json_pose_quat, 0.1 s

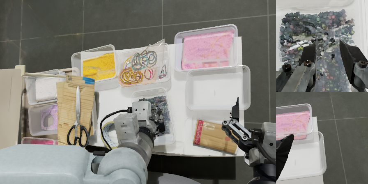R 454 -296 201, 79 -7 -61, -9 -100 0, 92. L 418 -29 47, 36 3 -93, 9 -100 0, 27. Camera 448 -200 700, 4 33 -94, 1 -94 -33
{"right": {"position": [0.454, -0.296, 0.201], "rotation": [0.019, 0.897, -0.039, 0.440], "gripper": 0.092}, "left": {"position": [0.418, -0.029, 0.047], "rotation": [0.007, -0.982, -0.044, -0.182], "gripper": 0.027}}

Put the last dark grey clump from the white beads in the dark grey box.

{"left": {"position": [0.410, -0.032, 0.087], "rotation": [0.003, -0.982, -0.044, -0.184], "gripper": 0.028}}
